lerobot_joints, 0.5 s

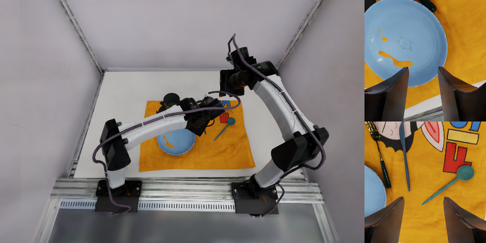R joints 21 96 102 -62 2 14, 372 -167 249, 53 16 -83, 12 -99 -11, 45. L joints -62 109 102 -63 -22 -26, 239 -25 173, 48 -8 -87, -48 -86 -19, 36. Camera -111 15 850, 49 1 -87, 2 -100 0
{"right_j1.pos": 20.5, "right_j2.pos": 96.4, "right_j3.pos": 102.2, "right_j4.pos": -62.2, "right_j5.pos": 1.9, "right_j6.pos": 14.2, "right_grip.pos": 51, "left_j1.pos": -62.0, "left_j2.pos": 108.7, "left_j3.pos": 102.0, "left_j4.pos": -63.2, "left_j5.pos": -22.5, "left_j6.pos": -26.0, "left_grip.pos": 41}

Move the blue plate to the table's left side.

{"right_j1.pos": 19.9, "right_j2.pos": 98.0, "right_j3.pos": 105.5, "right_j4.pos": -58.8, "right_j5.pos": 4.6, "right_j6.pos": 11.5, "right_grip.pos": 45, "left_j1.pos": -65.6, "left_j2.pos": 114.6, "left_j3.pos": 107.9, "left_j4.pos": -69.5, "left_j5.pos": -29.5, "left_j6.pos": -27.8, "left_grip.pos": 33}
